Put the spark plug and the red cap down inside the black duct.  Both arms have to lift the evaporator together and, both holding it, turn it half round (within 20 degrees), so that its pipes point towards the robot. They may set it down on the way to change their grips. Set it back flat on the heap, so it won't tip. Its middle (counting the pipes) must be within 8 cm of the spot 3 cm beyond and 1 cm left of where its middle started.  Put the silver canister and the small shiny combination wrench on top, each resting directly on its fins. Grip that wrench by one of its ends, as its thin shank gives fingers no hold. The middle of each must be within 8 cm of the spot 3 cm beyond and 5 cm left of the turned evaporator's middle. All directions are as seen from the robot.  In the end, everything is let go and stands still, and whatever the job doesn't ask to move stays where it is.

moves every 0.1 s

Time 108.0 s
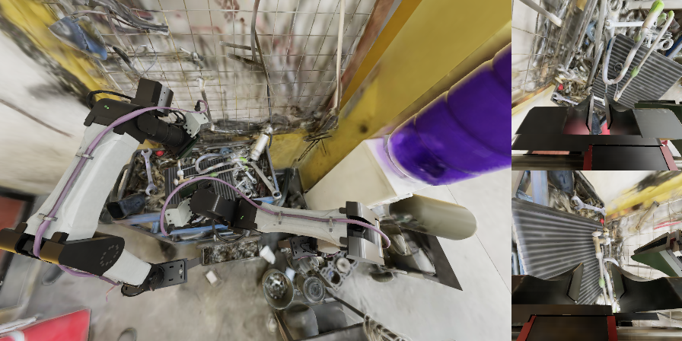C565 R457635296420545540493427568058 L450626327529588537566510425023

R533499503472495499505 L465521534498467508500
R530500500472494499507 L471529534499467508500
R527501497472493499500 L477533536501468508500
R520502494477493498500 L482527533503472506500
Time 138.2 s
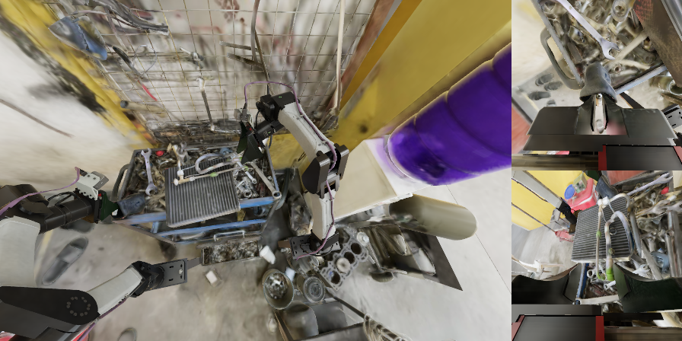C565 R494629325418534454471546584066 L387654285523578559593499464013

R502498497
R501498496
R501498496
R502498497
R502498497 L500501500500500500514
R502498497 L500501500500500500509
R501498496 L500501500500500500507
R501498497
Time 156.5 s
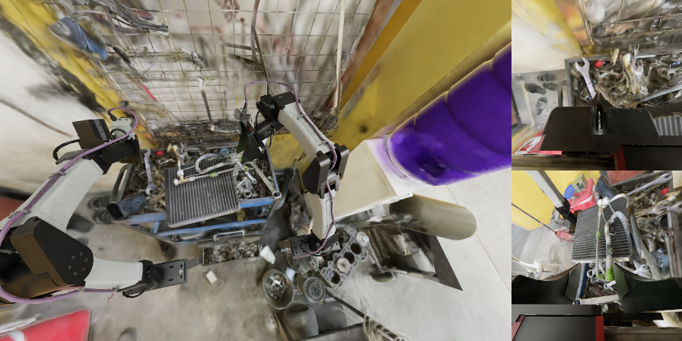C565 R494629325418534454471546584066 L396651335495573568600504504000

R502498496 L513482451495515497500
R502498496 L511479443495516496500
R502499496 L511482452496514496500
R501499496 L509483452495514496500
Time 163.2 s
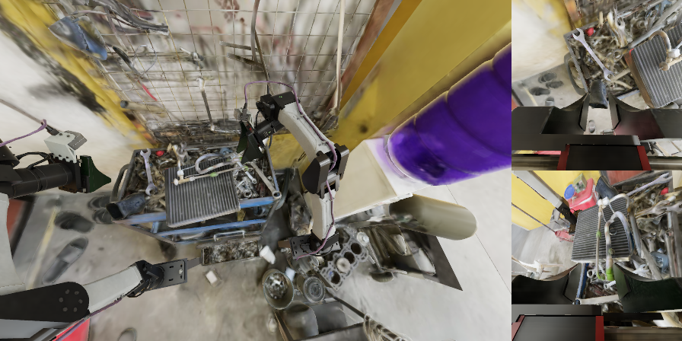C565 R494629325418534454471545584066 L389627302516576563598497478040

R501499496 L485499536498485504500
R501499496 L486505539498484504500
R502499496 L488507548499484505500
R502499497 L486505540500487505500
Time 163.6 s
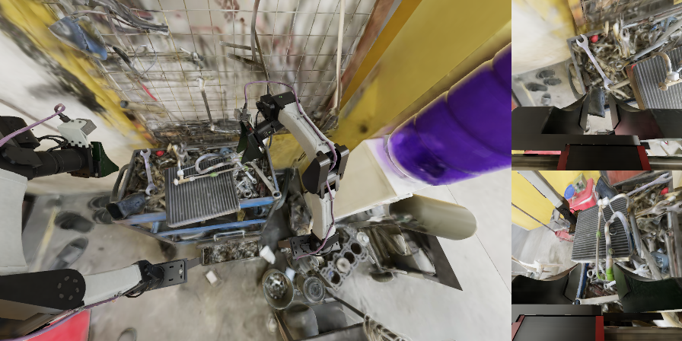C565 R494629325418534454471545584066 L390629312511579561599495488040

R502499497 L486513535502486506500
R502499497 L488519534503487506500
R502499496 L493529537504487506500
R501499496 L493528530502489504500
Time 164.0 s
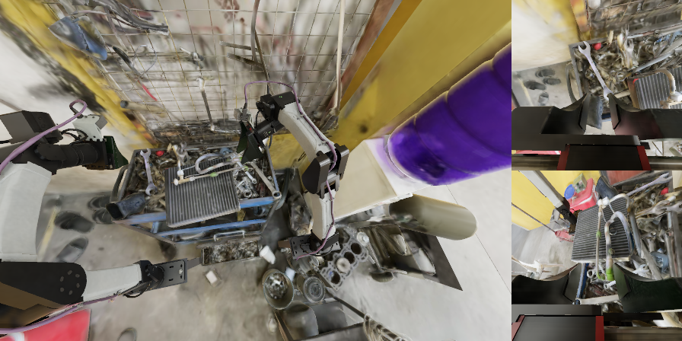C565 R494629325418534454471545584066 L392635320506578562600496496040

R501499496 L492531530503489504500
R502499496 L491530533504488505500
R502499497 L495536535504488505500
R502499497 L494530531504490505500
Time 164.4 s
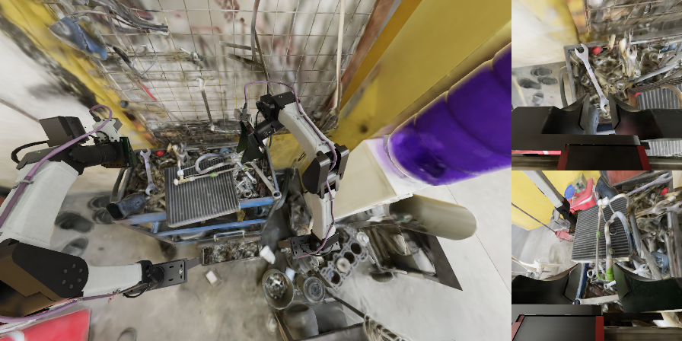C565 R494629325418534454471545584066 L394643325502578563600496501040

R502499496 L492530531504490505500
R502499496 L491529533505489505500
R502499496 L493534537505489505500
R502499496 L493529529504491505500
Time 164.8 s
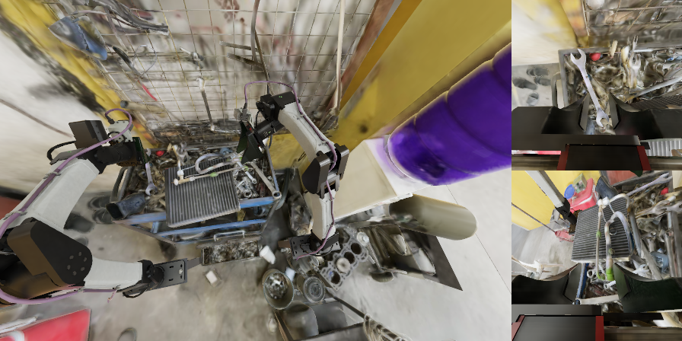C565 R494629325418534454471545584066 L397654333499577564600496507040

R502499496 L490526528504492505500
R501499496 L488520527505492505500
R502499496 L488521528504493505500
R502499497 L490520523503494505500
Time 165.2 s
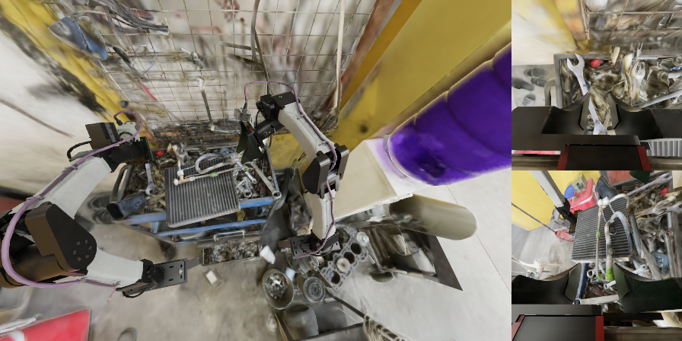C565 R494629325418534454471545584066 L397660338497576565599495511040

R502499497 L489516521503495505500
R501499496 L488512520503495505500
R501499496 L488511519503495505500
R502499497 L488511518502496505500
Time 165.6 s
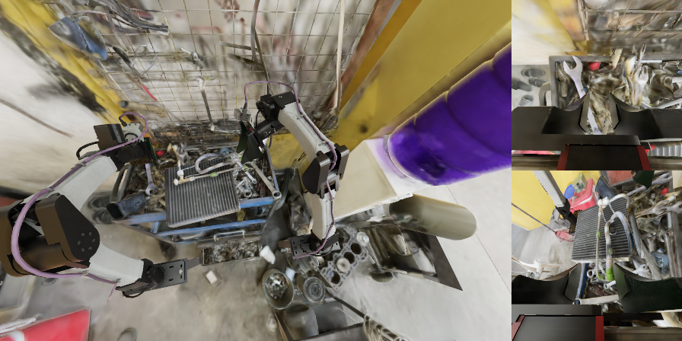C565 R494629325418534454471545584066 L397665341496576565599495512040

R502499497 L489508519503496506500
R502499497 L488506520503496506500
R501499496 L488505521504496506500
R502499497 L488503520504496505500
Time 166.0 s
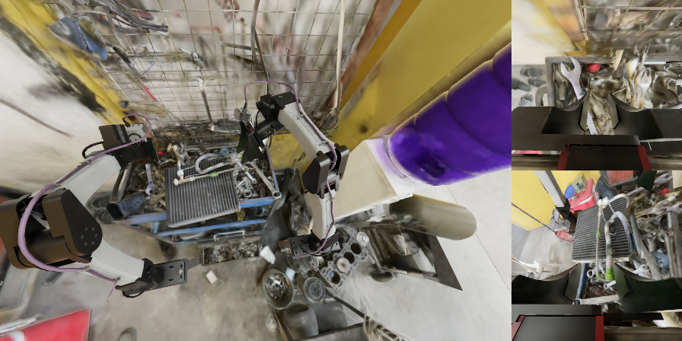C565 R494629325418534454471545584066 L398667342496577564599495512040

R502499497 L488501517504496505500
R502499497 L488499516504496505500
R501499496 L488498515504497506500
R501499496 L488498515503497506500
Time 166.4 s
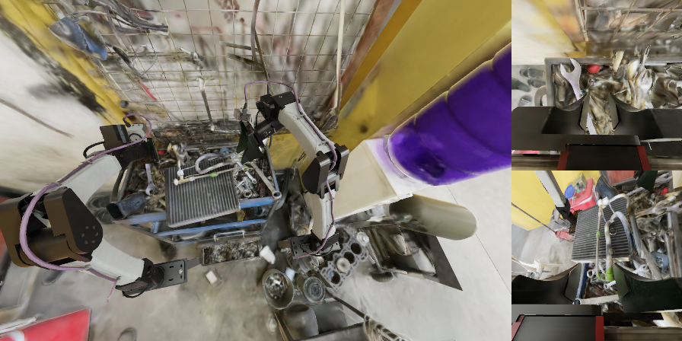C565 R494629325418534454471545584066 L398668343496576565599495512040

R502499497 L488498514503497506500
R502499497 L488499514503497505500
R502499497 L489500513503497505500
R501499496 L489501513503497505500
R501499496 L488500512503497506500
R502499497 L488500512503496506500
R502499497 L488501512502497505500
R502499497 L489501512502497505500
R501499496 L489501512502497505500
R501499496 L488501512502497505500
R502499497 L488501512502497505500
R502499497 L488501512502496506500
R502499497 L488501512502496506500
R502499496 L488501512502496505500
R502499496 L489501512502497505500
R501499496 L489501512502497505500
R501499496 L488501512502497505500
R502499497 L488501512502497505500
R502499497 L488501512502497505500
R502499497 L488501511502496505500
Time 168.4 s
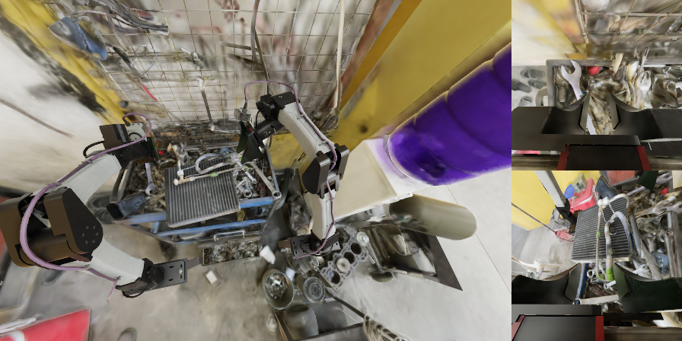C565 R494629325418534454471545584066 L397667344496576565599495512040

R501499496 L488501511502496505500
R501499496 L489501510502497505500
R502499497 L491499509502498504500
R502499497 L491499509502498504500
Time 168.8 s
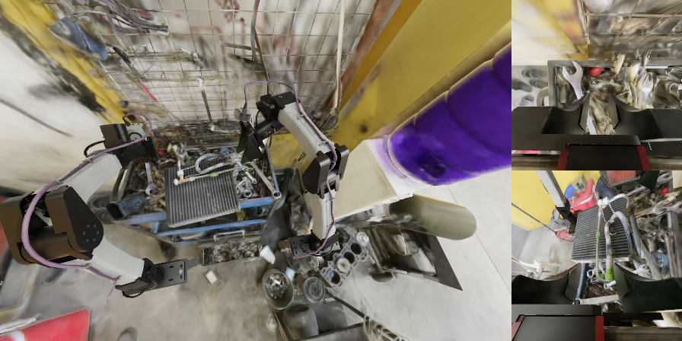C565 R494629325418534454471545584066 L397667344494576565599496513040

R502499497 L492499509502498504500
R501499496 L492500509502498504500
R502499496 L492500508502498504500
R502499497 L492500508502498504500
R502499497 L492500508502498504500
R501499496 L492500508502498504500
R501499496 L492500508502498504500
R502499497 L494499508502498503500
R502499497 L496498506502499502500
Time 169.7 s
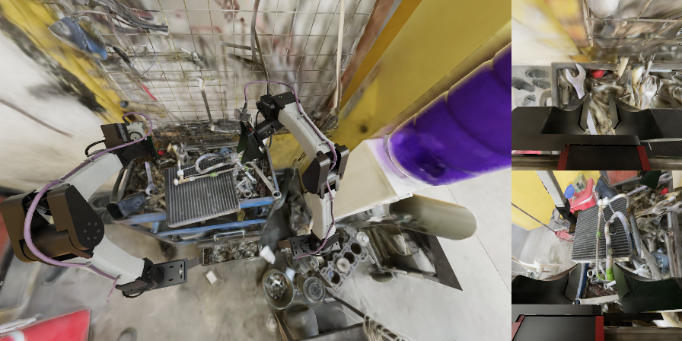C565 R494629325418534454471545584066 L395668346491575566599499515040

R502499497 L498498504
R501499496 L499499502
R502499497
R502499497
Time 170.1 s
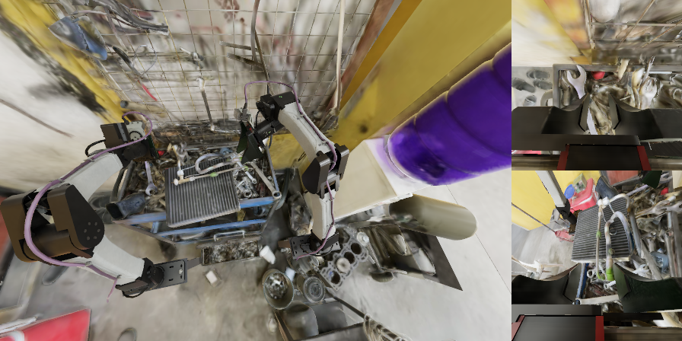C565 R494629325418534454471545584066 L395667346491574567599499515040

R502499497
R501499496
R501499496 L499505506
R501499496 L499510511
R502499497 L498514515
R502499497 L499515516
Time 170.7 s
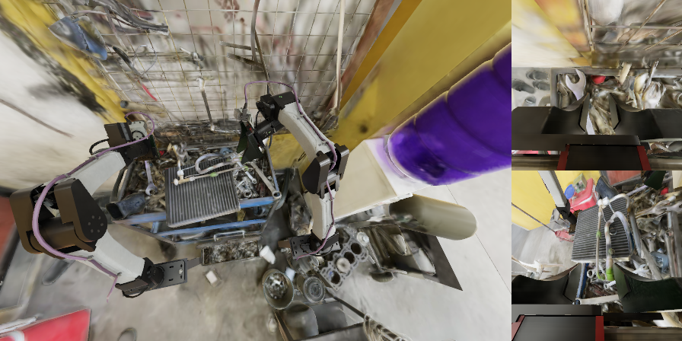C565 R494629325418534454471545584066 L394671349491575566599499515040

R502499497 L499512515
R501499496 L498509514
R501499496 L497508513
R502499497 L497512511
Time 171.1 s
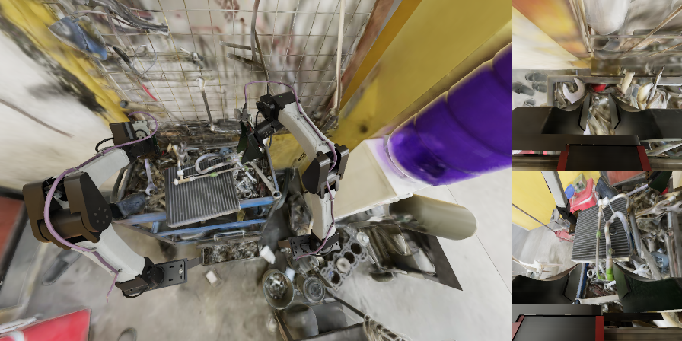C565 R494629325418534454471545584066 L393675354491574566599499515040

R502499497 L497513511
R502499497 L497511511
R501499496 L498506509
R502499496 L498505507
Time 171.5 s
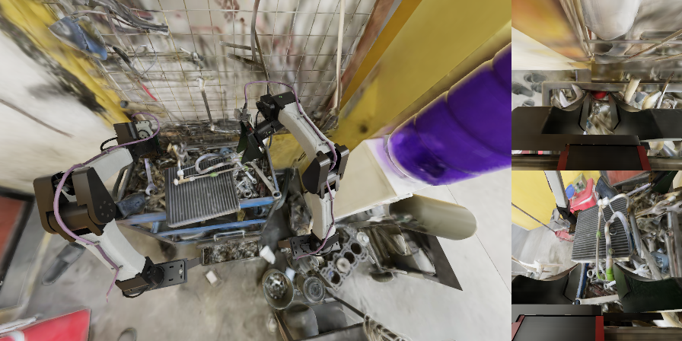C565 R494629325418534454471545584066 L393678356491574566599499515040

R502499497 L498505506
R502499497 L498507506
R501499496 L498506504
R501499496 L498507501
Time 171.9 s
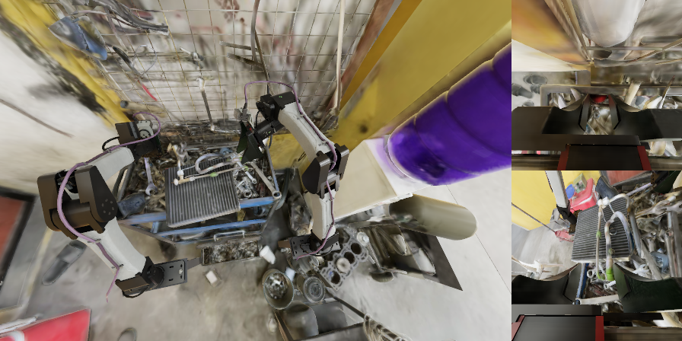C565 R494629325418534454471545584066 L393679358491574567599499514040

R501499496 L498510499
R502499497 L498510498
R502499497 L498510498
R502499497 L498510498
R502499497 L498510498499500500495
R501499496 L498511498499500500495
R501499496 L498509498
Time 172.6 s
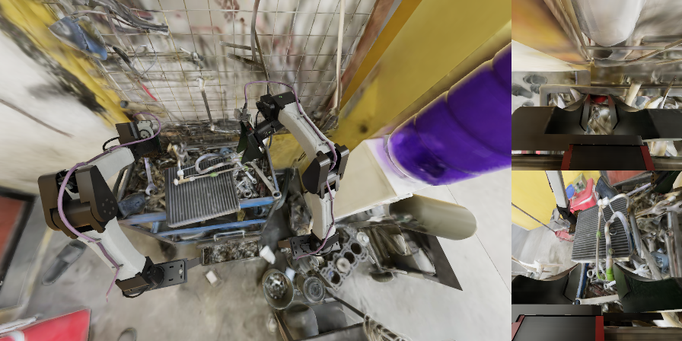C565 R494629325418534454471545584066 L393680358491574567599499514037

R502499496 L498508499
R502499497 L499509498
R502499497 L499508499
R501499496 L498508499
R501499496 L498509498
R502499497 L498508498
R502499497 L499508499
R502499497 L499508499
R501499496 L499508498
R502499496 L498508498
R502499497 L498509498
R502499497 L498508498
R501499496 L499508499
R501499496 L499508499
R502499497 L498508498
R502499497 L498508498
R502499497 L498508498
R501499496 L499508499
R502499496 L499508499
R502499497 L499508499
R502499497 L498509498
R501499496 L498508498
R501499496 L498508498
R502499497 L498508499
R502499497 L498509498
R502499497 L499508499
R501499496 L499508499
R501499496 L499509498
R502499497 L498508498
R502499497 L498508498
R502499497 L498508498
R501499496 L498508498
R501499496 L499508499
R502499497 L499508499
R502499497 L499508499
R502499497 L498508498
R501499496 L498508498
R501499496 L499511497500499500504
R502499497 L499513496
R502499497 L500515495
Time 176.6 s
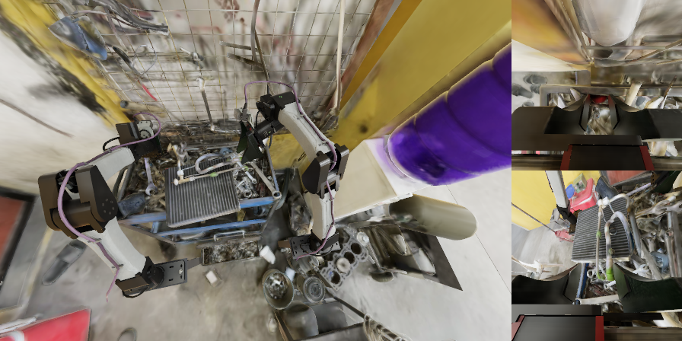C565 R494629325418534454471545584066 L393680358491574567599499514038

R502499497 L500517494
R501499496 L500517494
R501499496 L500517494
R502499497 L500517494
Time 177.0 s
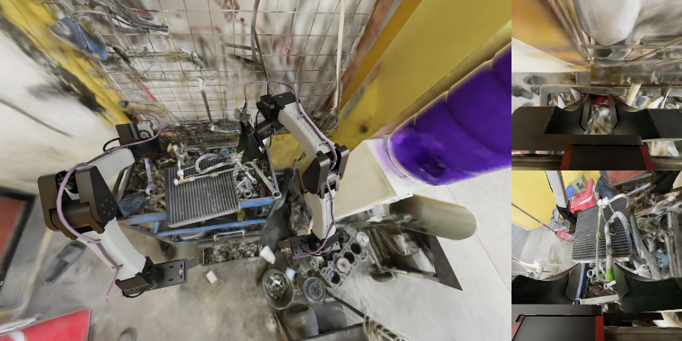C565 R494629325418534454471545584066 L393680358491573568599499514038

R502499497 L500518494
R502499497 L500517494
R501499496 L500517494
R501499496 L500517494
R502499497 L500518494498500500496
R502499497 L500517494
R502499497 L500517494
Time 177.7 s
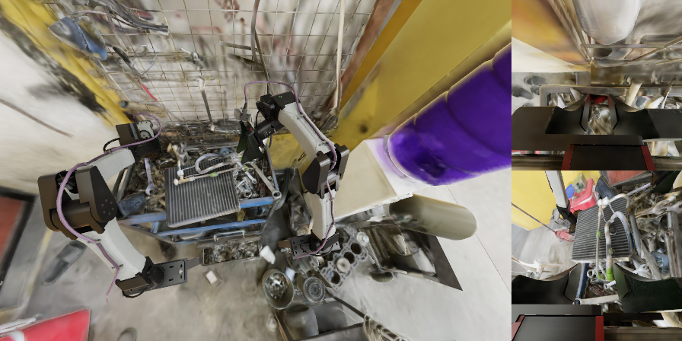C565 R494629325418534454471545584066 L393680358491573568599500514037

R501499496 L500517494
R501499496 L500517494
R502499497 L500517494
R502499497 L500517494
R502499497 L500517494
R501499496 L500517494
R501499496 L500517494
R501499496 L500517494
R502499497 L500517494
R502499497 L500517494
R502499497 L500517494
R502499497 L500517494
R502499497 L500517494
R501499496 L500517494
R501499496 L500517494
R501499497 L500517494
R502499497 L500517494
R502499497 L500517494
R502499497 L500517494
R501499496 L500517494
R501499496 L500517494
R502499497 L500517494
R502499497 L500517494
R502499497 L500517494
R501499497 L500517494
R501499497 L500517494
R501499496 L500517494
R502499497 L500517494
R502499497 L500517494
R502499497 L500517494
R501499496 L500517494
R501499496 L500517494
R502499497 L500517494
R502499497 L500517494
R502499497 L500517494498499499463
R501499496 L500517494498499499463
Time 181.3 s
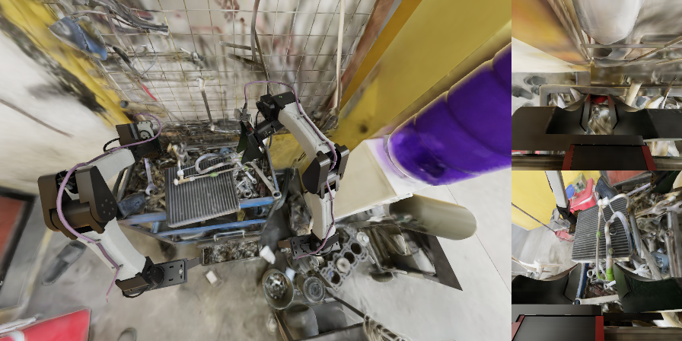C565 R494629325418534454471545584066 L393680358491573568599500514037

R502499497 L500517494498499499464
R502499497 L500517494
R502499497 L500517494
R501499496 L500517494
R501499496 L500517494
R501499497 L500517494
R502499497 L500517494
R502499497 L500517494
R502499497 L500517494
R501499497 L500517494
R501499496 L500517494
R501499496 L500517494
R502499497 L500517494
R502499497 L500517494
R502499497 L500517494
R501499496 L500517494
R501499496 L500517494
R502499497 L500517494
R502499497 L500517494
R502499497 L500517494
R501499496 L500517494
R502499497 L500517494
R502499497 L500517494
R502499497 L500517494
R501499496 L500517494
R501499496 L500517494
R501499497 L500517494
R502499497 L500517494
R502499497 L500512495
R502499497 L500507497
R501499496 L500503498
R501499496 L500499499
R502499497 L500494500
R502499497 L500490501
R502499497 L500490501
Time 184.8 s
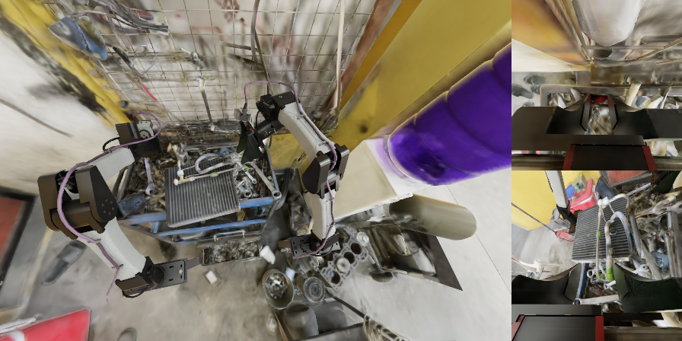C565 R494629325418534454471545584066 L393679358491574567599499514036

R501499496 L500491501
R501499497 L501493501
R502499497 L501493501
R502499497 L501494501
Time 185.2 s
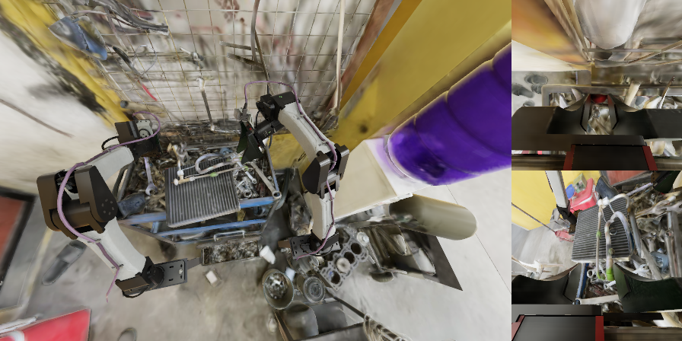C565 R494629325418534454471545584066 L393679358491574566599500515036

R502499497 L501495501
R501499497 L501495501
R501499496 L501495501
R501499496 L501495501
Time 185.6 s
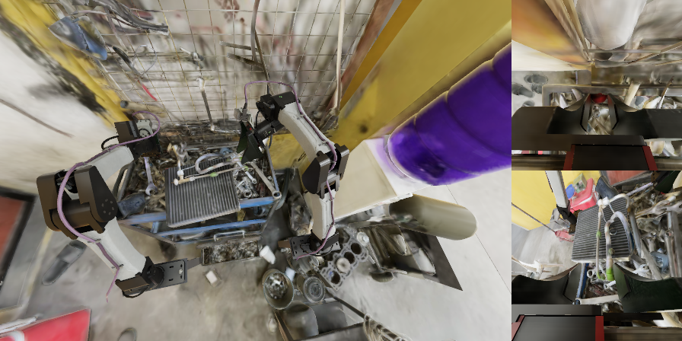C565 R494629325418534454471545584066 L393679358491574566599499515036

R502499497 L501496501
R502499497 L501497501
R502499497 L501497501
R501499496 L501497501
R501499497 L501497501
R501499497 L501497501
R502499497 L501497501
R502499497 L501497501
R502499497 L501497501
R501499496 L501497501
R501499496 L500497501
R501499497 L500497501
R502499497 L500498501
R502499497 L500498501
R502499497 L500498501
R502499497 L499497501
R501499496 L500494501
R501499496 L500492501
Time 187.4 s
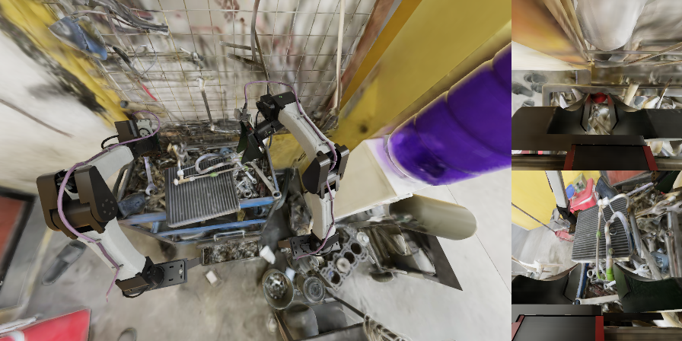C565 R494629325418534454471545584066 L393678358490575566599499515036

R501499496 L499491501
R502499497 L499489500
R502499497 L498486500
R502499497 L499486500
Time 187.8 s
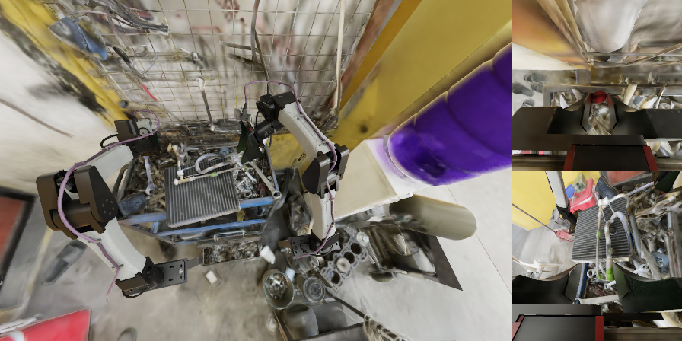C565 R494629325418534454471545584066 L393677358491575565599499515036

R502499497 L498484500
R501499497 L498482500
R501499497 L499482500
R501499496 L498480499
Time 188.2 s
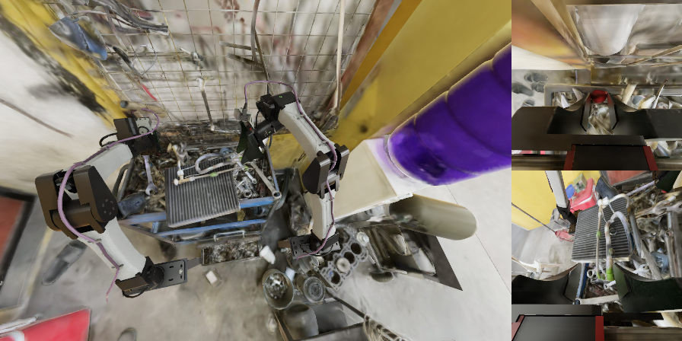C565 R494629325418534454471545584066 L393676358491575565599499515036

R502499497 L498479499
R502499497 L498478499
R502499497 L498477499
R501499497 L497476498
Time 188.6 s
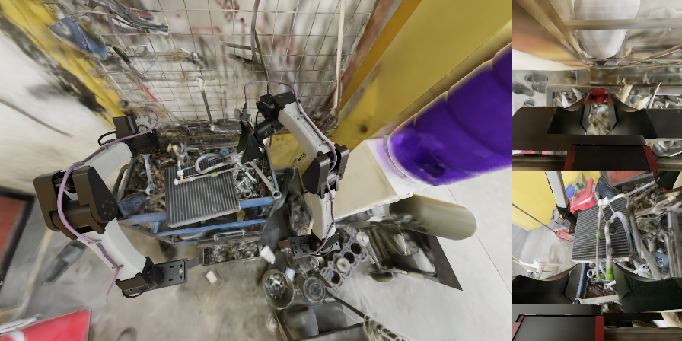C565 R494629325418534454471545584066 L393674359491575565599499515035

R501499497 L497478498
R501499497 L496481497
R502499497 L496484497
R502499497 L496485497
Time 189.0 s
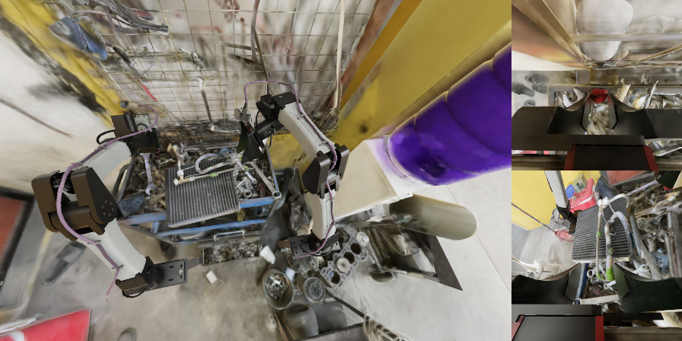C565 R494629325418534454471545584066 L394673359491575565599499515035

R502499497 L496486497
R501499497 L496486497
R501499496 L496486497
R501499497 L496486497
R502499497 L496486497
R502499497 L496488497
R502499497 L498493497
